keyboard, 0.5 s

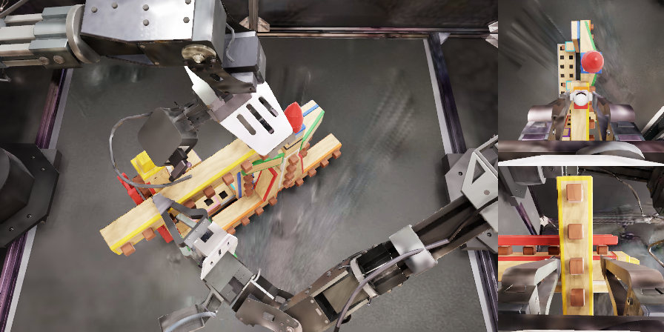R -113 502 167, -78 -2 62, 1 -100 -1, 40. L 10 453 260, 20 97 16, 60 1 -80, 27. Camera 729, 0 91 41, 100 0 0

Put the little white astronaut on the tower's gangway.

R> x1 L> f1 x27
